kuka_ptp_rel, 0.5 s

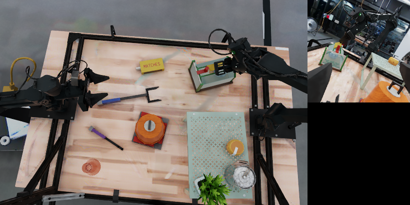R joints -41 73 47 -37 14 25, 227 -264 140, 48 18 -86, -34 94 0, 12. L joints 11 -2 1 4 -1 -25, 46 223 228, 20 -98 9, -89 -15 43, 80. Camera -200 25 1005, 25 2 -97, 9 -100 1

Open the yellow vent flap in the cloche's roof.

R: PTP_REL {A1 -4.38, A2 10.56, A3 13.19, A4 -10.40, A5 -4.96, A6 -2.37}
R: GRIP(9.1)
